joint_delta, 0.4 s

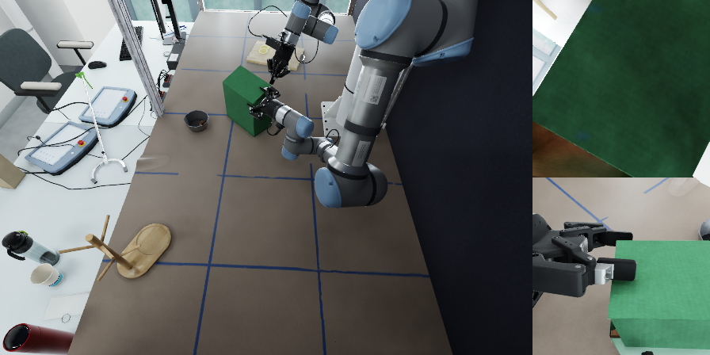R joints 22 -53 112 -79 88 31, 396 19 235, 36 39 -85, 72 -69 -1, 0. L joints -20 -111 -84 -194 -62 132, 474 114 224, 70 -71 -9, 59 64 -49, 88. Camera 397 1103 1008, 1 -57 -82, -100 -3 1

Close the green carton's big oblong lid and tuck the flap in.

R510522466514509497500 L501499501499502507499
